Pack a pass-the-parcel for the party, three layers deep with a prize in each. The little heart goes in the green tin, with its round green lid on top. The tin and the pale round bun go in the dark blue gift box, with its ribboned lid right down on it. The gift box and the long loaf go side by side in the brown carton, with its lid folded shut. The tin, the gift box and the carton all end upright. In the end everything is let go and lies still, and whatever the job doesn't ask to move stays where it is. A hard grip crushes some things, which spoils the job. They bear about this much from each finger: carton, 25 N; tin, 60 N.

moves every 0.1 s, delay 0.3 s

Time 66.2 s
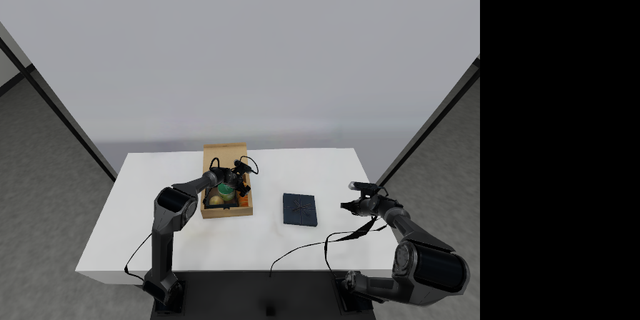C549 R610700357509590542402501519007 L493712397530588537431493572087

L476505509502497499500
L481506508
L484507507
L486509505
L487510504
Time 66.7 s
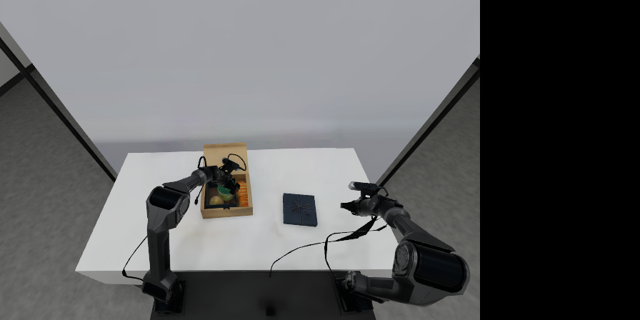C549 R610700357509590542402501519007 L483713400529587539428493569090

L488511503
L491512502
L493513501
L494515500
L494513500
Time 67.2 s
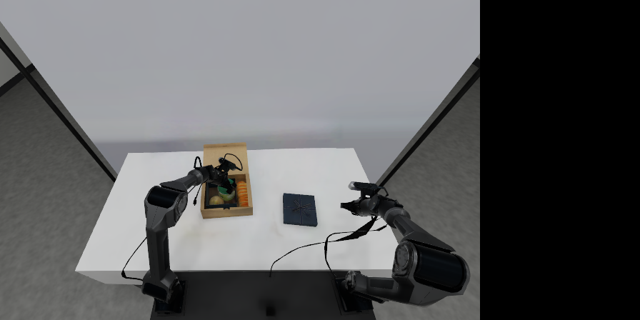C549 R610700357509590542402501519007 L480714402530587540429492570090

L495511500
L495508500
L495506500
L495506500
L495506500
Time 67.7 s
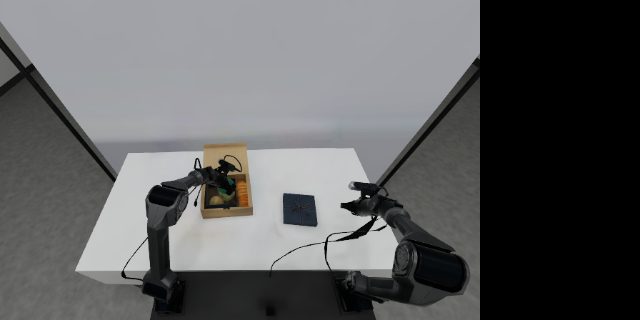C549 R610700357509590542402501519007 L480717402530586540429492570090

L496505500
L498503500
hold
hold
hold
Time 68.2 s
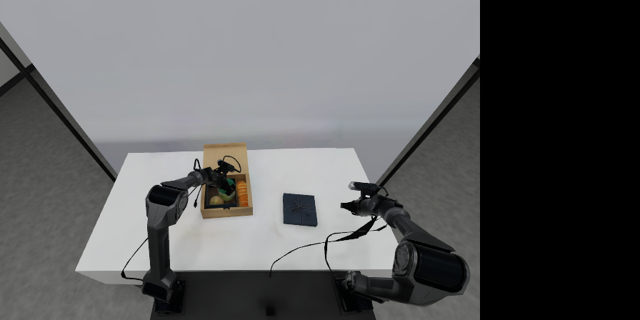C549 R610700357509590542402501519007 L479718402530587540428493569090

L499503500
L499505500
L499507500
L499508500
L500508501
L500508501
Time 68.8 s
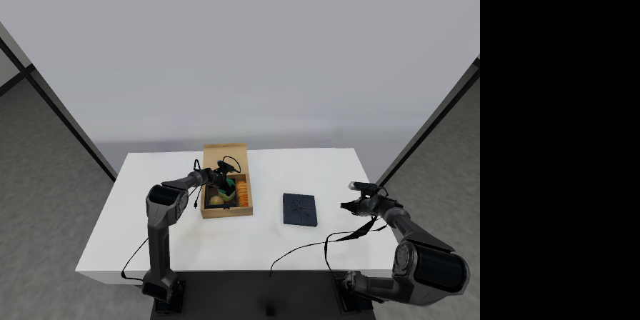C549 R610700357509590542402501519007 L478719402530587540428493569090

L500505500
L500503500
hold
hold
L500500500500501500495
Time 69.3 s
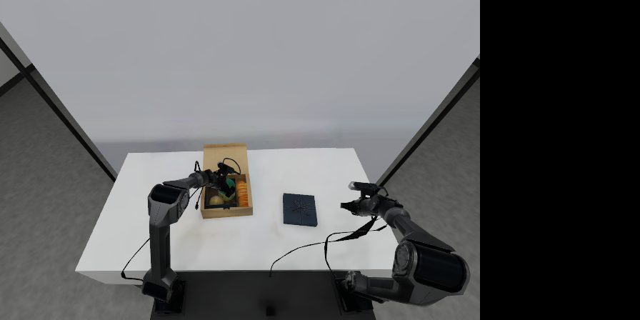C549 R610700357509590542402501519007 L478722402530587540428493569090

L500500500500501500495
L500500500500500500492
L500500500499500500492
L500500500499500500492
L500500499500500500495
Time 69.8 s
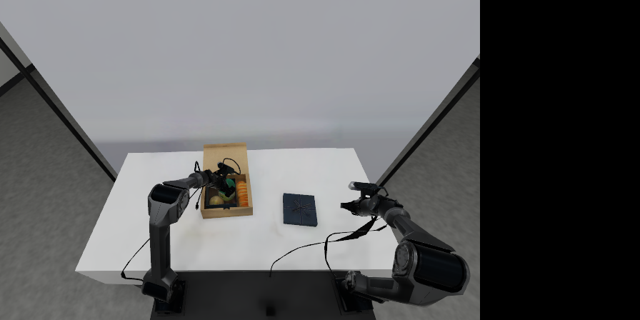C549 R610700357509590542402501519007 L478722402530586540428493569084

L500500500500500500495
L500496500500500500506
L500493500
L500493498497500501500
L500492498495499501500
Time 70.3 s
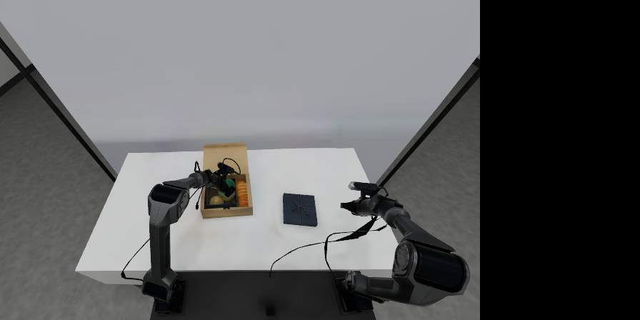C549 R610700357509590542402501519007 L478722402530587540428493569084

L499493497492498501500
L499494497489497501500
L499495499492498501500
L499497499496499501500
hold
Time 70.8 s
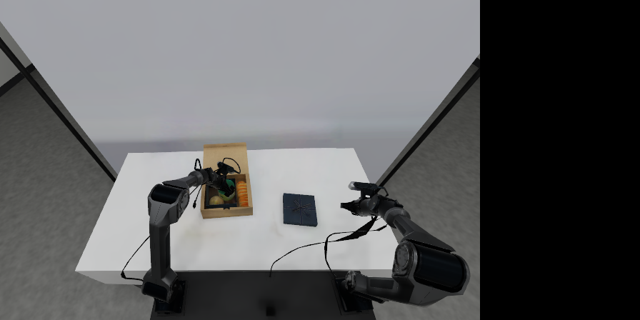C549 R610700357509590542402501519007 L478721401528590533426498568084

L501498501
L501498501
L501498501
L501498501
L501498501
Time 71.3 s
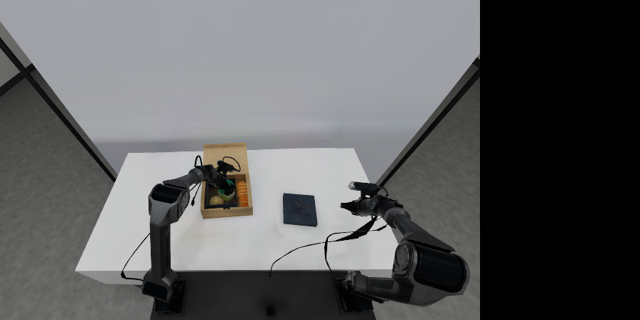C549 R610700357509590542402501519007 L477721400527592530426500567084

L501498501
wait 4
L500501501
L500502501
L500504501
L500506500
L500506501
L500506502
L500505502
L500503502
L501501503
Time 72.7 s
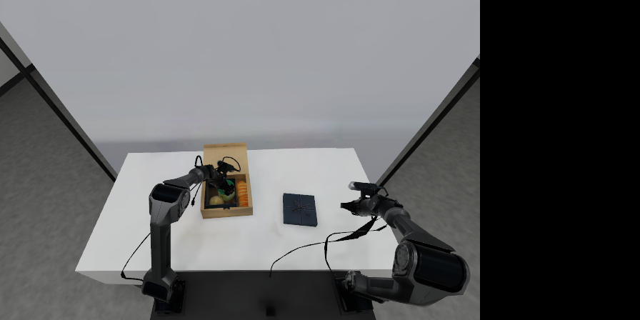C549 R610700357509590542402501519007 L477722400526592529425500567084

L501501503
L501501503501501500514
L501501503501501500509
L501500502
hold
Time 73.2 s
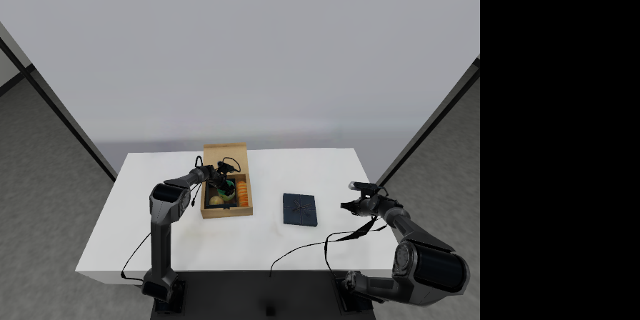C549 R610700357509590542402501519007 L477723400526592529426500567088

hold
hold
L499494499
L499487498
L498478497
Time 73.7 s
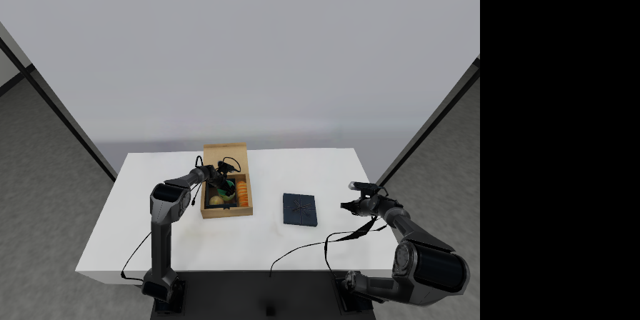C549 R610700357509590542402501519007 L477722401526592530426499568093

L498470495
L507471493500502500495
L516476490500503500495
L525485488500504500492
L533491485500506500494
L536493485500506500492
L535493486500506501495
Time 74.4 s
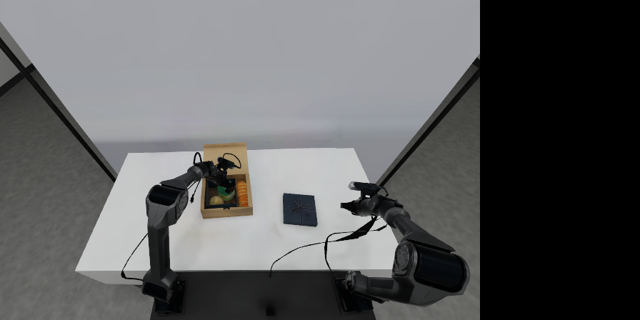C549 R610700357509590542402501519007 L480714399528591530427500569087

L535493488500506501492
L534495487500506501494
L534498486499506501492
L534500484499506501495
L534501484499506501492
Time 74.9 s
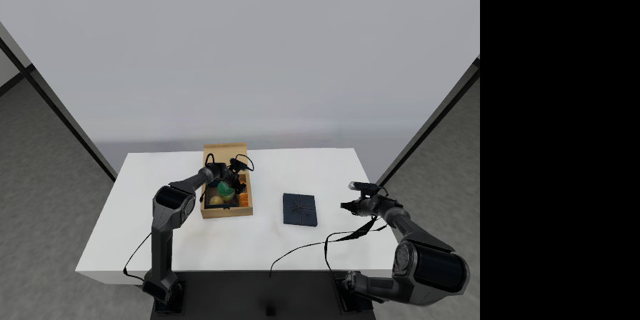C549 R610700357509590542402501519007 L495711395531591529433499574075

L533501485499506501494
L533502485499506501492
L533503485499506501494
L533504485499506501492
L533505485499506501493
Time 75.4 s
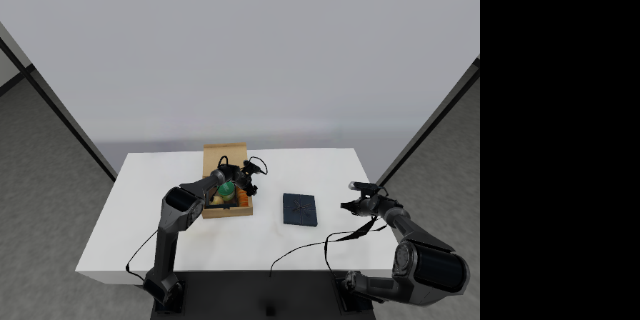C549 R610700357509590542402501519007 L509711391534590527439500579063

L533507485499506501492
L533508485499506501493
L532509485499506502492
L532509486499506502492
L531509486499506502492
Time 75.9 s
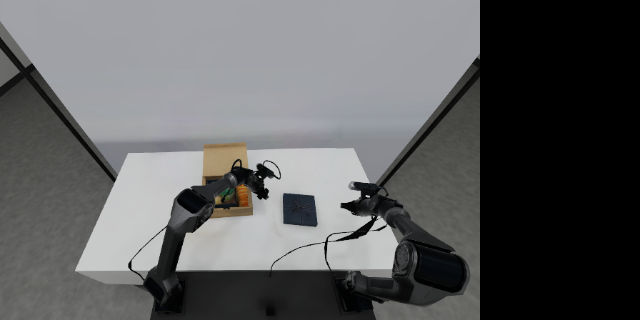C549 R610700357509590542402501519007 L523713387537590524445500584050

L531509485499506501492
L531509485499506501492
L532510485500506501492
L532510485500506501492
L531510485500505501493
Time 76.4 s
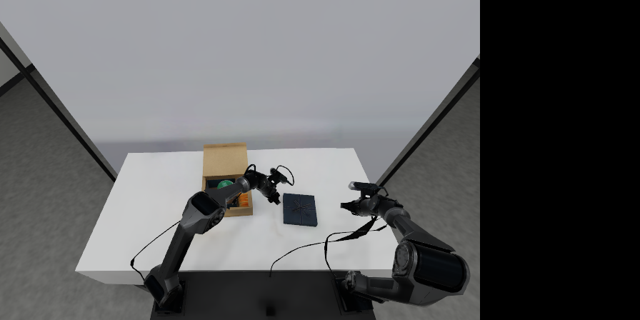C549 R610700357509590542402501519007 L536717383539590521452500588036

L530511486499505502493
L529511487499505502495
L519509489499504502500
L516508490500504502500
L515507491500504502500
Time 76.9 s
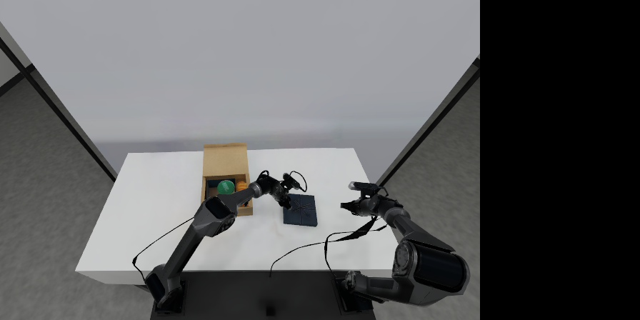C549 R610700357509590542402501519007 L550722379541589518458500591024

L515507492500503502500
L512506491500503502500
L510506492
L508505493
L507504493500502501500
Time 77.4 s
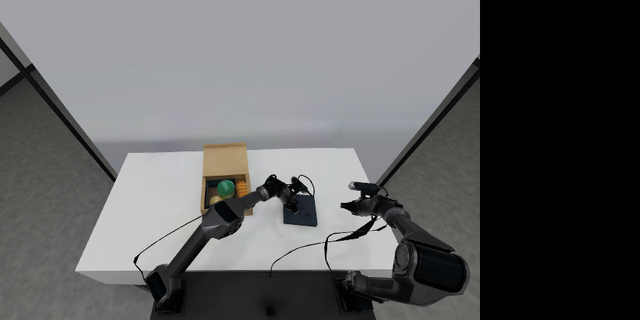C549 R610700357509590542402501519007 L557725376542589517462500593024

L507503493
L507503494
L507503494500502502500
L504502494
L502501495
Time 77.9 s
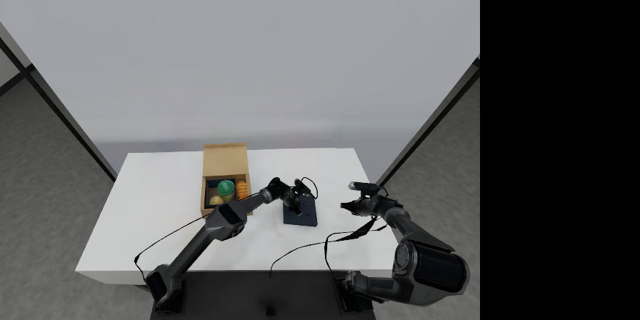C549 R610700357509590542402501519007 L560727375542589516464500593024

L500501496
L499500497
L499500496
L499500496
L499500497
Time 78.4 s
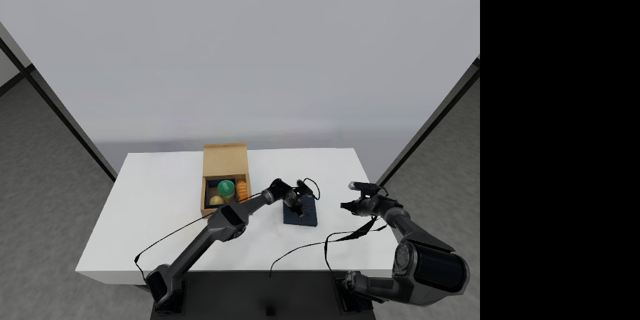C549 R610700357509590542402501519007 L561727375542589515465500594024

L500499498
hold
hold
hold
hold
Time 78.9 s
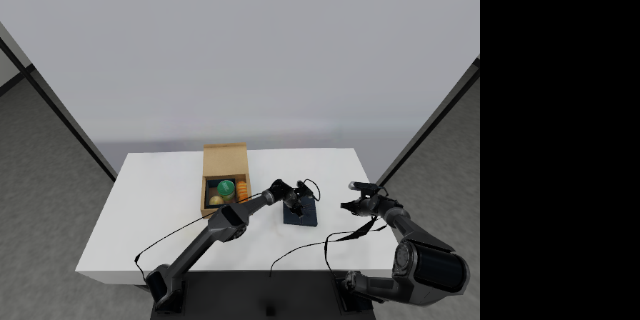C549 R610700357509590542402501519007 L561728374540590515465500594024

L501504500
L501510500
L501512500
L501513500
L501513500
L500511500
L500509500
L500507500
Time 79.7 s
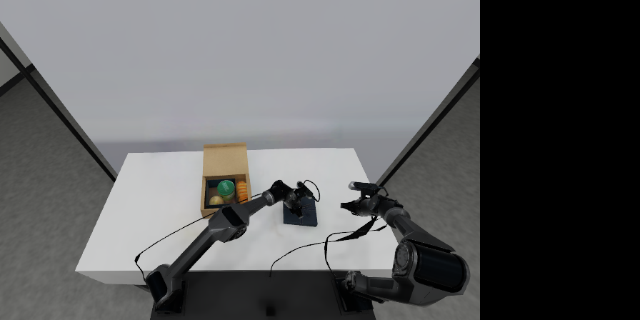C549 R610700357509590542402501519007 L561730374541590515465500594024

L500507500500501500492
L500507500500501500492
L500506500500501500487
L500504500500500499489
L500501500500500499492
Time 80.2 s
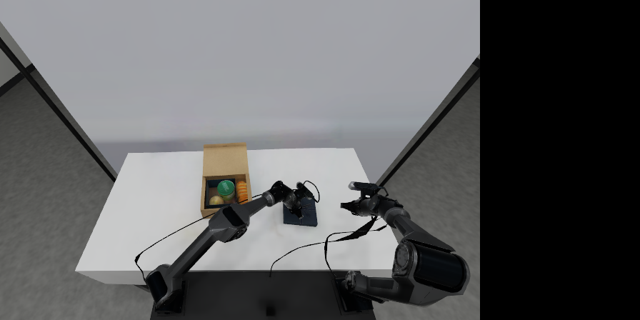C549 R610700357509590542402501519007 L561731374540590515465500594017

L500501500500500499493
L500501501500500500495
L500501501500500500495
L500492500
L499483500
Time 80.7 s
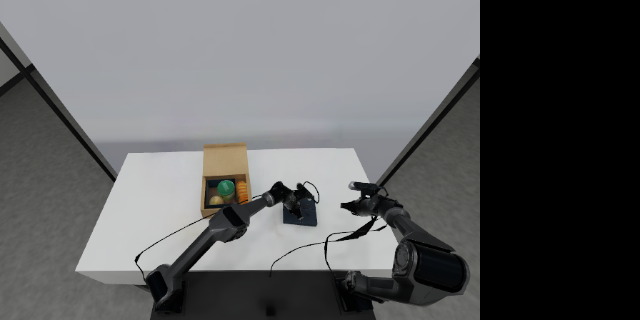C549 R610700357509590542402501519007 L561732374541590515466499594009

L498473500
L496464500
L490460502500498500492
L484460505
L476467507500497500492
L469473509500496500492
L467477510501496500492
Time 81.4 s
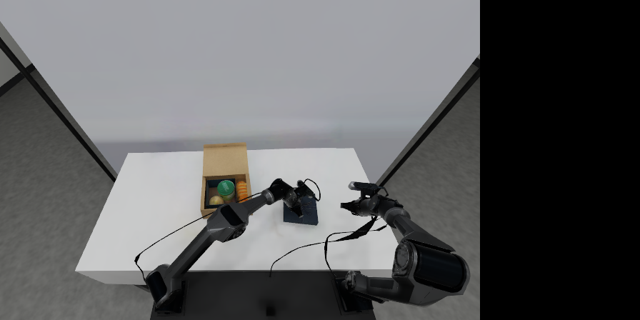C549 R610700357509590542402501519007 L560723373541590515466500594009

L468477510501496499492
L470476510502496498492
L471476510502496498492
L470476510502496498492
L470476510501496498492
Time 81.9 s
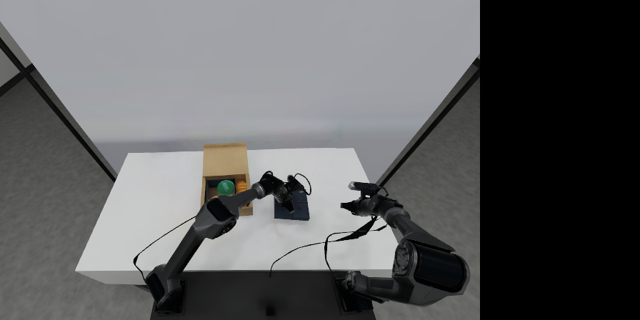C549 R610700357509590542402501519007 L546717375538591516461500592009

L469476510501497498492
L470477510501497499492
L480481507502498499492
L483483506501498499492
L483484506501498499492
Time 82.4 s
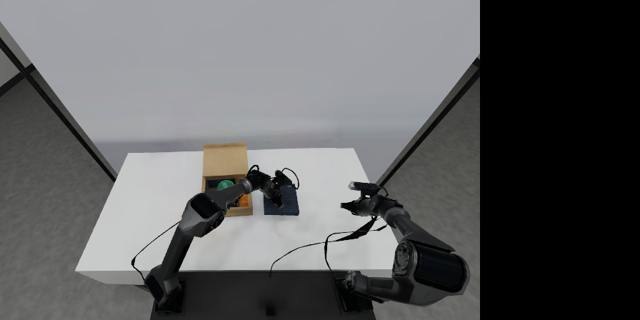C549 R610700357509590542402501519007 L534711378538591518457500590009

L484484505
L486485505501498499492
L488486505
L489487503
L490487503
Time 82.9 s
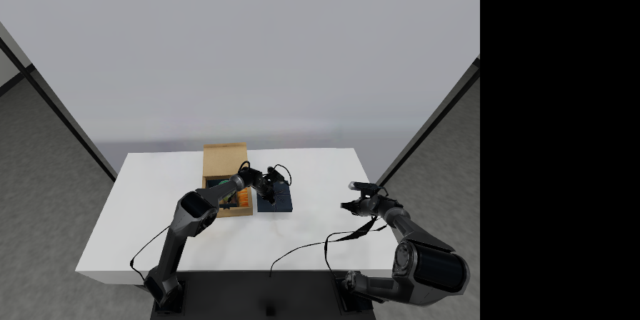C549 R610700357509590542402501519007 L528708379538591519455500589009

L491487503501498499492
L491487504
L492488504
L494489503
L496490503
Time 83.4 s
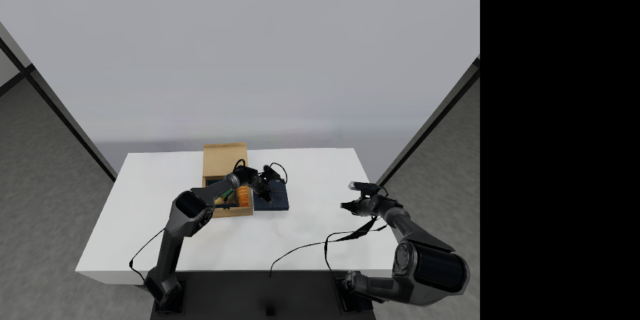C549 R610700357509590542402501519007 L524706380537591519454500589009

L498491502
L499491502
L499491502
L499491502
L499492501
L499495501
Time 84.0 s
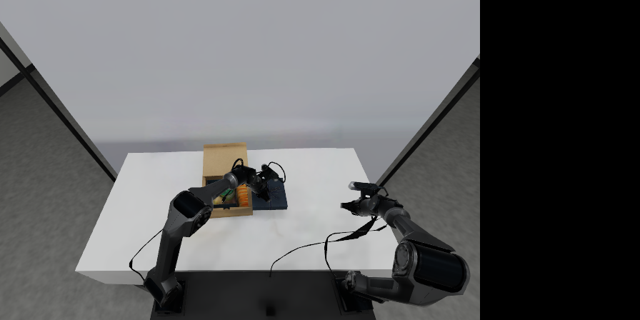C549 R610700357509590542402501519007 L523706380537591520453500588009

L500497500
hold
hold
hold
hold
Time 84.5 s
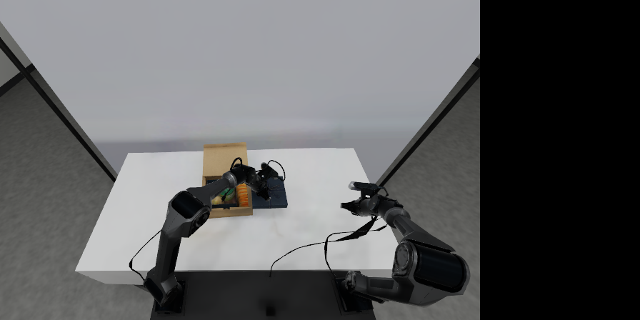C549 R610700357509590542402501519007 L522704381538590521453500588009

hold
hold
L492499503
L483500504
L473501506500499501492
L467503506
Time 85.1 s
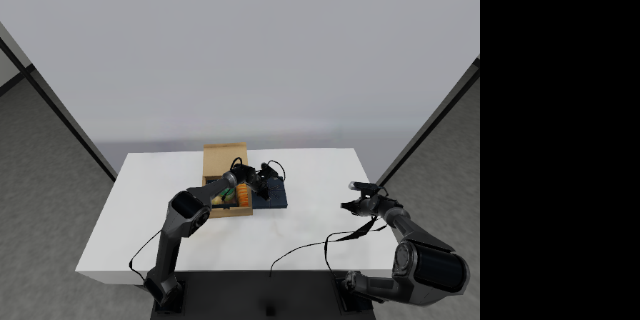C549 R610700357509590542402501519007 L522703381538590520453500588009

L465504507499499501492
L465504507499499501492
L465504506
L465504505499499501492
L465504504
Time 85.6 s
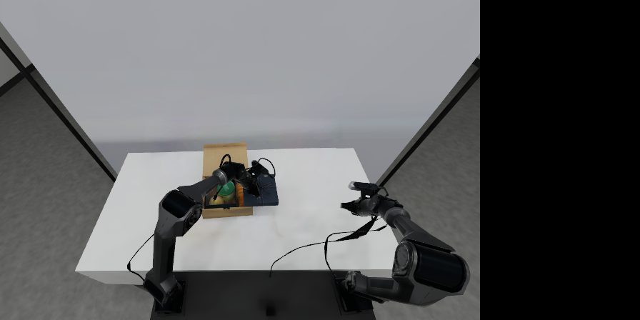C549 R610700357509590542402501519007 L510702384537590521451500587009

L465504504499499502492
L465505504
L466505503498499502492
L465507503497500502492
L465507502496500503492
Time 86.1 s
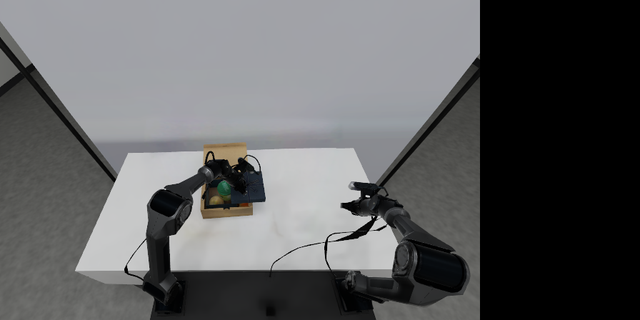C549 R610700357509590542402501519007 L496702388536590522450499586009

L465509502495500503492
L467509502495500503492
L478508501496501503492
L481508502497501503492
L482509503497501503492
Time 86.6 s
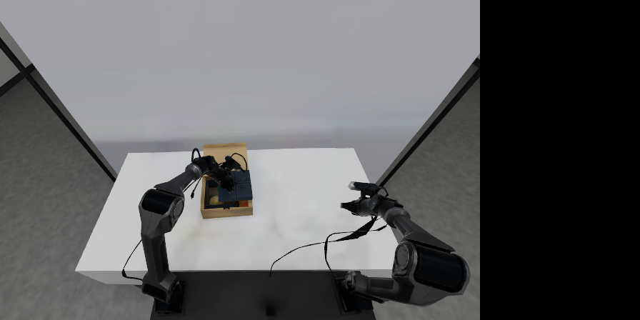C549 R610700357509590542402501519007 L482703390534592520448501585009

L482512502496501504492
L483512501496501504492
L485512501496501503492
L487511500497502503492
L489511500497502503492
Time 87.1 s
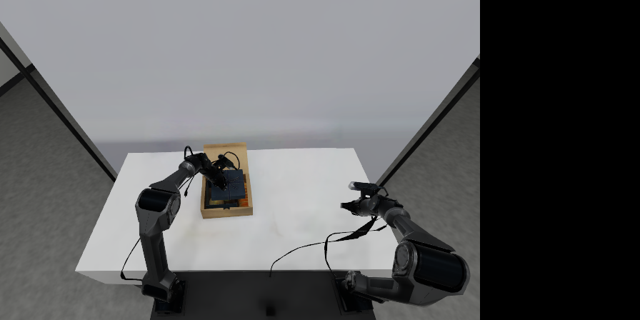C549 R610700357509590542402501519007 L476703392532593518447502585009

L489510500497501503492
L489511500496501503492
L489510499497501503492
L492510498497501503492
L495509498498502502492
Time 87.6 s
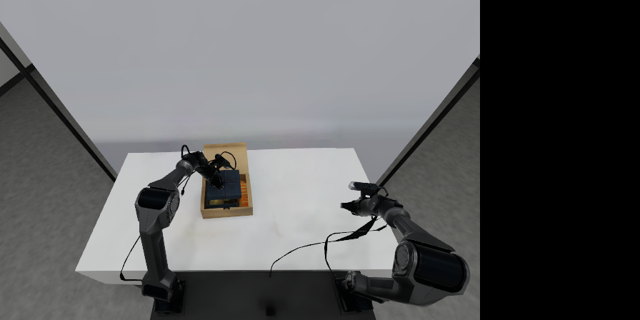C549 R610700357509590542402501519007 L472704393530594516448502585009

L497509497498502502492
L497508497498501502492
L498508497498501501492
L498508497497501501492
L498507498
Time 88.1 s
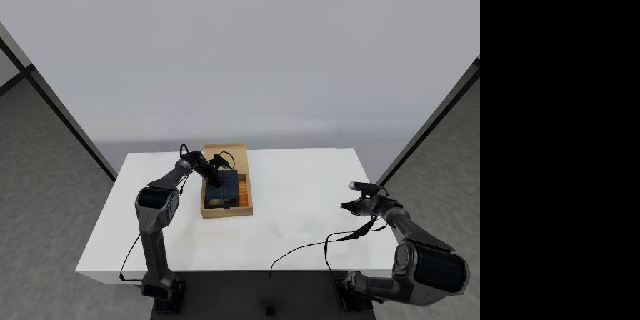C549 R610700357509590542402501519007 L470705394530594516448502585009

L498505498
L499502499
hold
hold
hold
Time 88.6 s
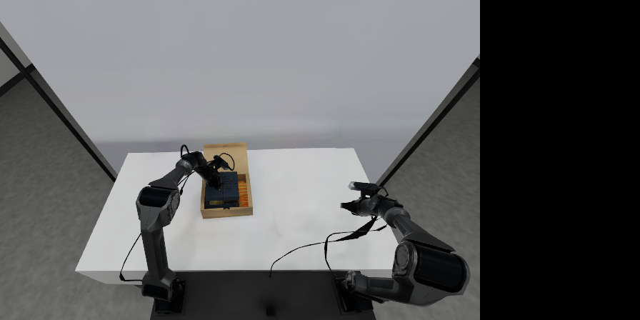C549 R610700357509590542402501519007 L470707393529595513448504586009

L500503500
L500506500
L500506500
L500508500
L500509500
L500508500
L499509499
L499509498
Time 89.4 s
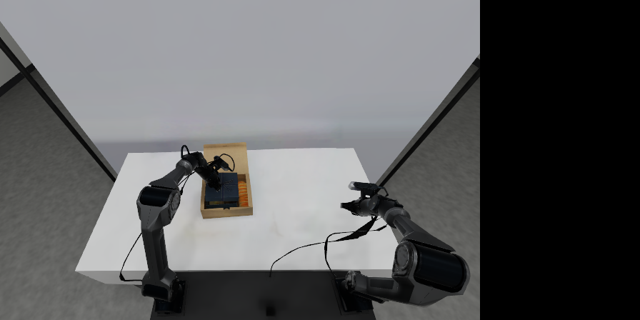C549 R610700357509590542402501519007 L470708393529595512449504586009

L497508496
L497506495
L497504495
L497501495
L498501497503499498492
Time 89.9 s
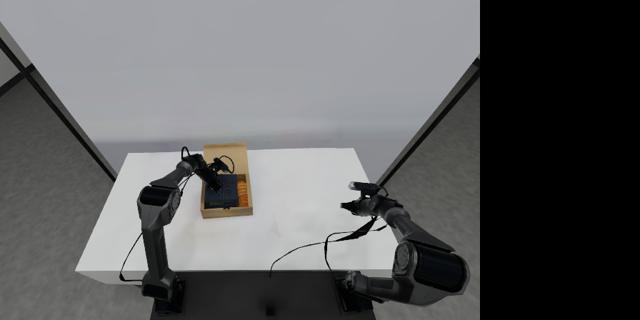C549 R610700357509590542402501519007 L468711392528595512450504586009

L499501497503499497492
L499501497504499497492
L499502498504499496492
L499502498504499496492
L499502498503499496492
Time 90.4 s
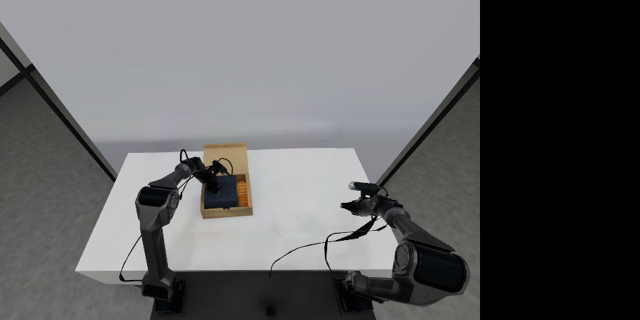C549 R610700357509590542402501519007 L468713391529595514450503586009

L500502498504499496492
L500502499504499496492
L500502499504499496492
L501502499504499496492
L501504499504499497492
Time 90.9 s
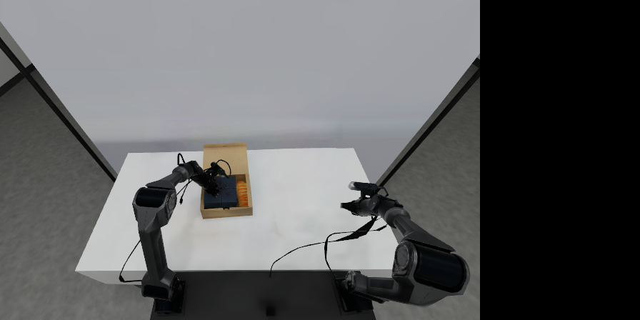C549 R610700357509590542402501519007 L467715390534592518450501586009

L501505500503499497492
L501503500502499498492
L501504500
L501507500
L501508499
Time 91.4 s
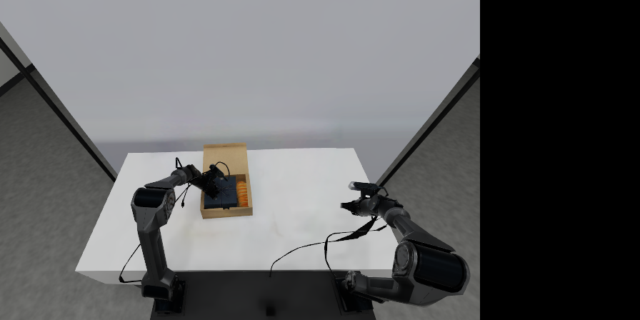C549 R610700357509590542402501519007 L467716390537590522451499587009

L500510499
L500511499
L500511499
L500508498
L500505498
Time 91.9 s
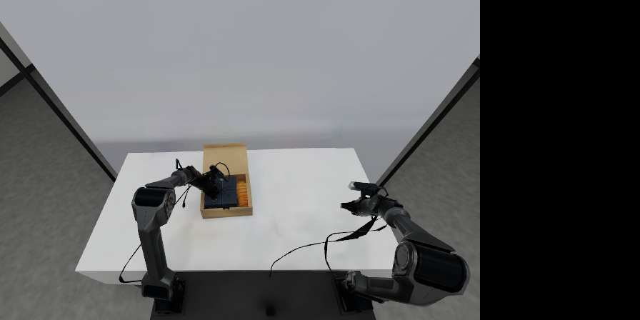C549 R610700357509590542402501519007 L468718391537590522451499587009

L500503499
L500503499
L500503499
L500502499
hold
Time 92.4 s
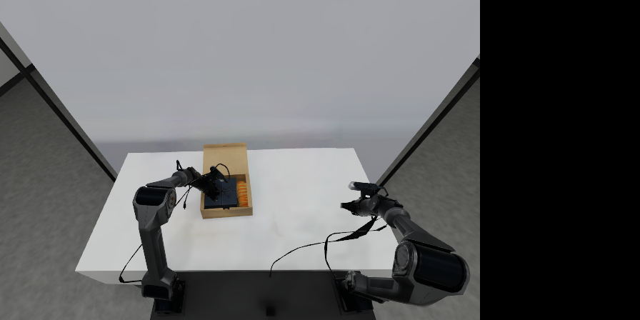C549 R610700357509590542402501519007 L468720391537590522450499587009

hold
hold
hold
L501501499500500500514
L501501499500500500512
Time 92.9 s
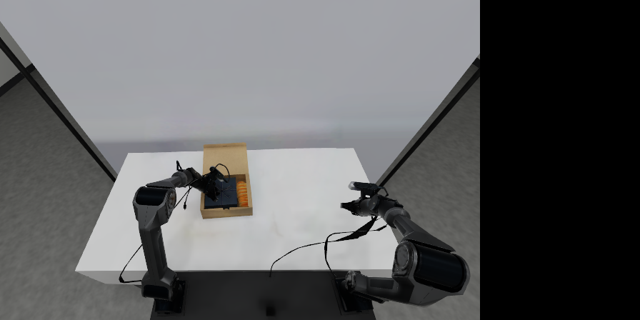C549 R610700357509590542402501519007 L467720391537590523449499586009

L500501499500500500509
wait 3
L498492498
L496483496
L491475500499498498500
L486470506499497496500
L482475516499494492500
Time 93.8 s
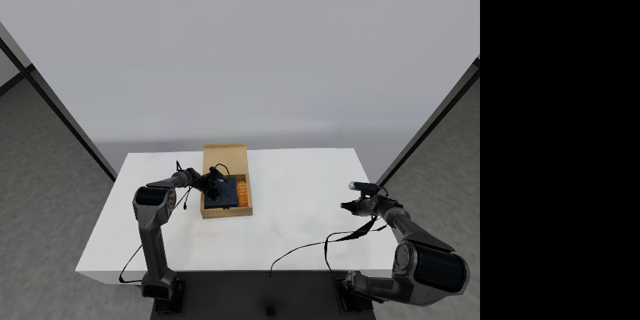C549 R610700357509590542402501519007 L467719390537590523449499586020

L480480526500493490500
L481485531500492487495
L482491532499492486495
L483493530498492486495
L483493530498492486500
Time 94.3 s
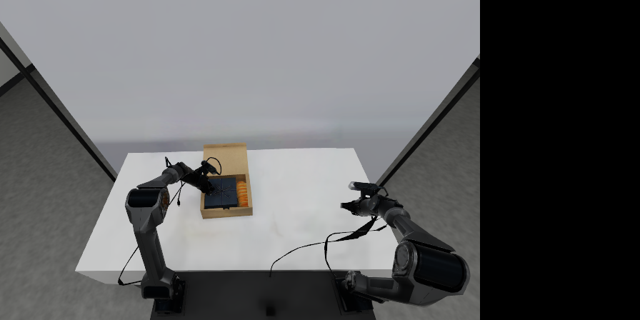C549 R610700357509590542402501519007 L460712396544586525442506581018

L483492530499492486500
L483492531499492486500
L483492531499492486495
L483491530499492485495
L483491530498491485500
